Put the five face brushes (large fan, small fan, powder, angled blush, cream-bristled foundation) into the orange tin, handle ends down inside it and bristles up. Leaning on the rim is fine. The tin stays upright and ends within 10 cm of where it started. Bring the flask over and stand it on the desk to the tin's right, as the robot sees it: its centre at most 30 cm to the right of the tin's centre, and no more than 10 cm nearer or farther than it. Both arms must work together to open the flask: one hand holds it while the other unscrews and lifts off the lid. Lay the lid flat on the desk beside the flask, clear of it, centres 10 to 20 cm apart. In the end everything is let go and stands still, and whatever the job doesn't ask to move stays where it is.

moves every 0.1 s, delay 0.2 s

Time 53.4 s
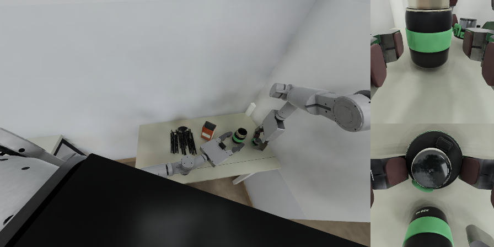C553 R631703354500600500471500404053e599550294 L591694356584516552553501415101e425648274 E518553

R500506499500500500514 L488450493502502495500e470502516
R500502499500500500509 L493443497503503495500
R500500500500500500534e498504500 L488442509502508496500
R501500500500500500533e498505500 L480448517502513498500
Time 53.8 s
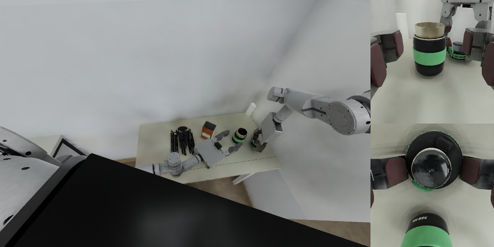C553 R631707354500600500472500404053e599553294 L583677351585510551551499414101e410649278 E518553

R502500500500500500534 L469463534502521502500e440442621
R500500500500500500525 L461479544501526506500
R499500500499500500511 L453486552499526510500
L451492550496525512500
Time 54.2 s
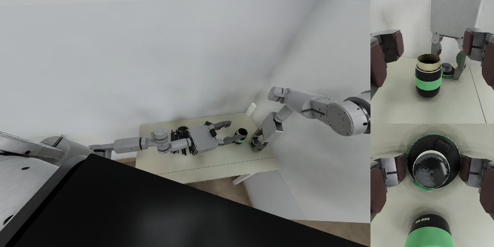C553 R632706355500600500471500404095e599554294 L575658357596508527528498404101e391634313 E518553

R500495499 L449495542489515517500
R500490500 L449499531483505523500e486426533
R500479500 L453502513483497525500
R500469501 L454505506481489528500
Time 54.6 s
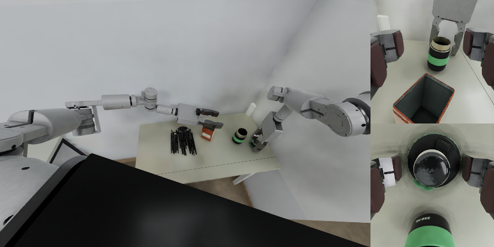C553 R632706355500600500471500404101e599554294 L554657375596529497502485401101e380597345 E518553

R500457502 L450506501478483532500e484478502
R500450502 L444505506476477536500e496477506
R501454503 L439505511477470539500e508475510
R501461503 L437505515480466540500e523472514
